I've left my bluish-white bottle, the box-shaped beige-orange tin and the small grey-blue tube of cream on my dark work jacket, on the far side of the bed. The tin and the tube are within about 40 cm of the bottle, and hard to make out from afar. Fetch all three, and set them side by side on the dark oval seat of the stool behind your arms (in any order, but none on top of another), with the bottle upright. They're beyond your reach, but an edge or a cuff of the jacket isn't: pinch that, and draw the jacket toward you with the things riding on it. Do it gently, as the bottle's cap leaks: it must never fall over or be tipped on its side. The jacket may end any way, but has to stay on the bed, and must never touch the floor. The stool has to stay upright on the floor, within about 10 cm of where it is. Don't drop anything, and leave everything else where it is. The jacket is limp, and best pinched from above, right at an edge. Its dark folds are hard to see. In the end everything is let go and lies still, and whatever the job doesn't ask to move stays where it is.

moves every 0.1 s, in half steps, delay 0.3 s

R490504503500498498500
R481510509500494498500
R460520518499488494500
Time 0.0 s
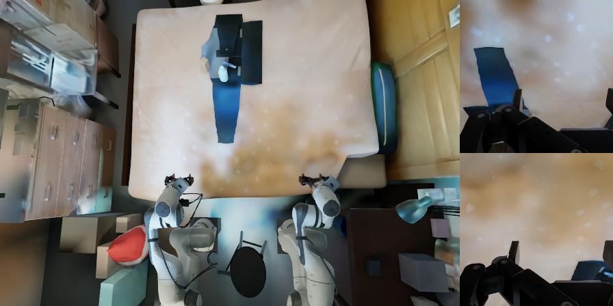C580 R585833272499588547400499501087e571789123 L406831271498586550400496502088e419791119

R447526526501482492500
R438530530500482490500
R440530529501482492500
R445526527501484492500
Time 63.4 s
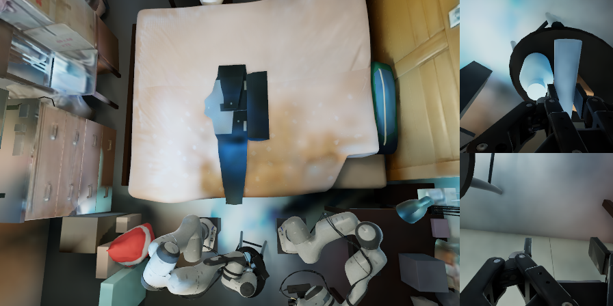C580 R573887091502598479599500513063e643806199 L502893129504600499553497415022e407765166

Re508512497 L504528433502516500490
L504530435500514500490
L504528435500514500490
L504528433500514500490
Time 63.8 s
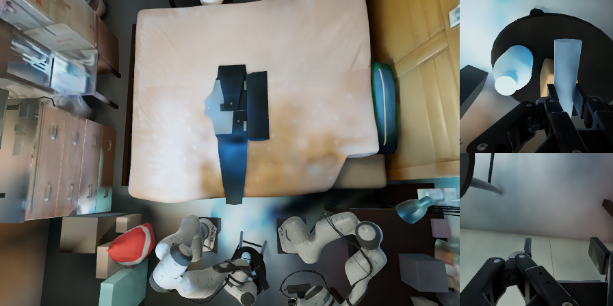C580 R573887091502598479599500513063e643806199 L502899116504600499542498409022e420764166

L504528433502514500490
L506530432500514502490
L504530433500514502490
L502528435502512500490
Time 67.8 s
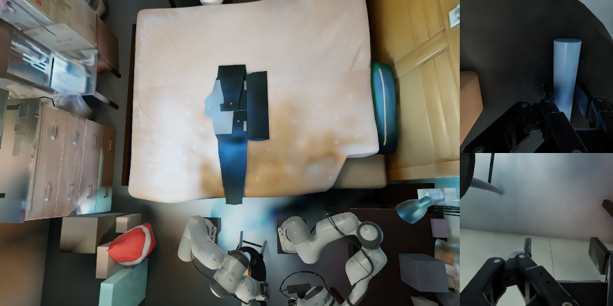C580 R573887091502598479599500513063e646811198 L502946082503600501516500401035e479794153

hold
hold
L500494498
L500488498
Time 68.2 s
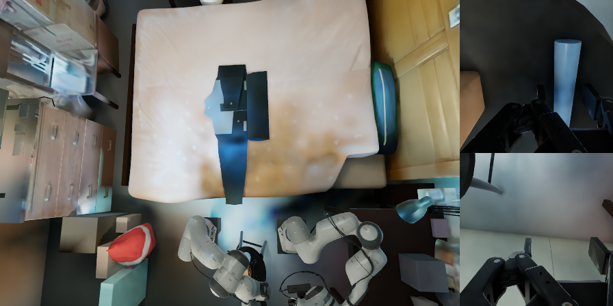C580 R573887091502598479599500513063e646811198 L502946082503600501516501401044e478794153

L500472498
L500462500
L500448500
L498442500
L498436500
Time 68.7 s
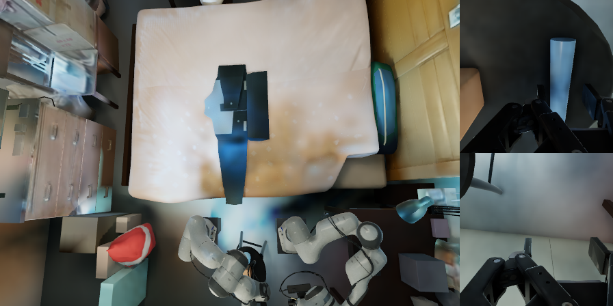C580 R573887091502598479599500513063e646811198 L502942081503600501516500401044e477792154

L498436500
L498448500
L496460501
L498474500
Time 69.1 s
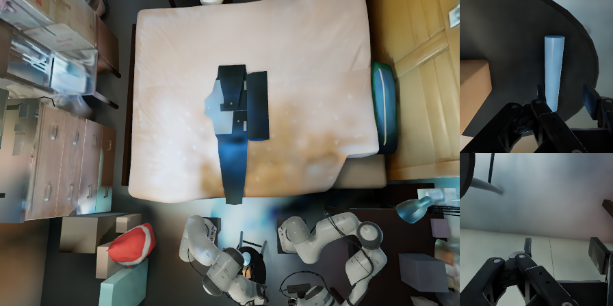C580 R573887091502598479599500513063e646811198 L503930080503600501516500401044e472785158

L500482500
L500492500
hold
hold
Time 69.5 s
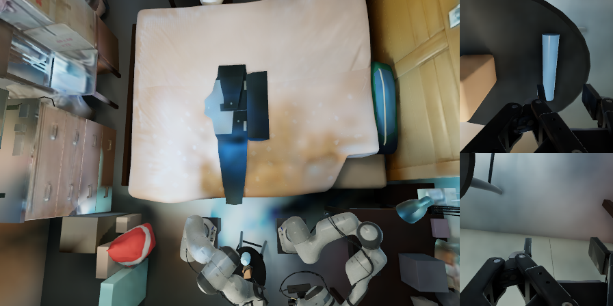C580 R573887091502598479599500513063e646811198 L503922080503600501516500401044e467780161

hold
hold
hold
hold
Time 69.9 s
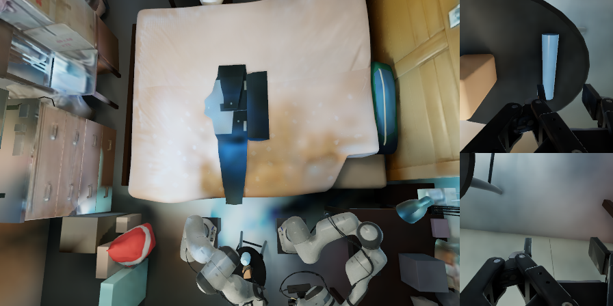C580 R573887091502598479599500513063e646811198 L503922080503600501516500401044e467780161

hold
hold
hold
hold
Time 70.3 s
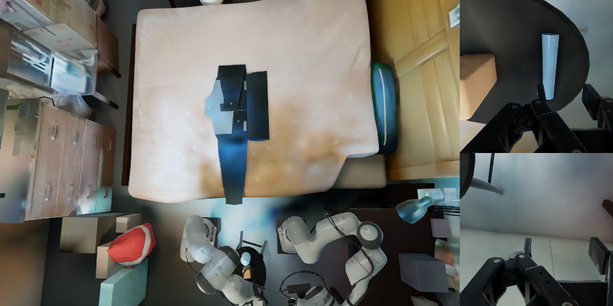C580 R573887091502598479599500513063e646811198 L502922080503600501516500401044e467780161

hold
hold
hold
hold
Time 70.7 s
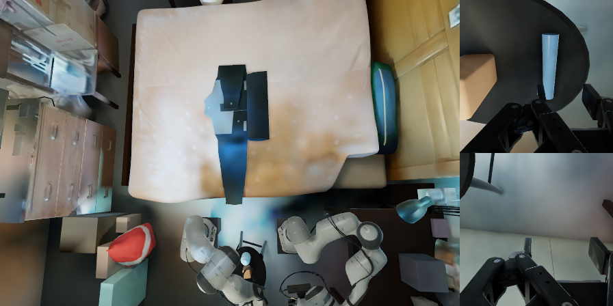C580 R573887091502598479599500513063e646811198 L502922080503600501516500401044e467780161

done
